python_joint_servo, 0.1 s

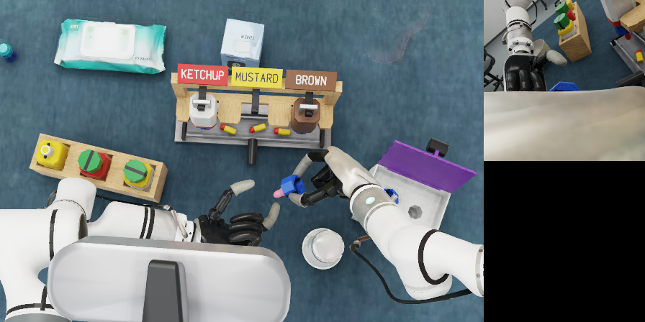R joints 64 -70 21 -116 24 46 -25, 347 -60 145, -10 92 -39, 83 -14 -54, 35, tips -18 94 121, -34 129 145, -32 81 87, -42 81 67, -56 83 55. L joints -72 -107 40 -52 102 82 116, 331 -5 122, 81 -59 3, -48 -69 -54, 55, tips -2 87 129, 12 138 147, 18 80 84, 35 78 77, 50 82 63. Camera 205 21 1124, 18 1 -98, 5 -100 0
right.servo_j([1.114, -1.215, 0.364, -2.024, 0.418, 0.801, -0.444])
right.gripper.move(0.035)
right.move_thumb(-0.018, 0.094, 0.121)
right.move_index(-0.034, 0.129, 0.145)
right.move_middle(-0.032, 0.081, 0.087)
right.move_ring(-0.042, 0.081, 0.067)
right.move_little(-0.056, 0.083, 0.055)
left.servo_j([-1.256, -1.869, 0.704, -0.916, 1.778, 1.433, 2.021])
left.gripper.move(0.055)
left.move_thumb(-0.002, 0.087, 0.129)
left.move_index(0.012, 0.138, 0.147)
left.move_middle(0.018, 0.080, 0.084)
left.move_ring(0.035, 0.078, 0.077)
left.move_little(0.050, 0.082, 0.063)

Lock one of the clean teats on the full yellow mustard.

right.servo_j([1.100, -1.219, 0.371, -2.010, 0.399, 0.763, -0.448])
right.gripper.move(0.000)
right.move_thumb(-0.018, 0.094, 0.122)
left.servo_j([-1.254, -1.870, 0.717, -0.895, 1.794, 1.441, 2.026])
left.gripper.move(0.052)
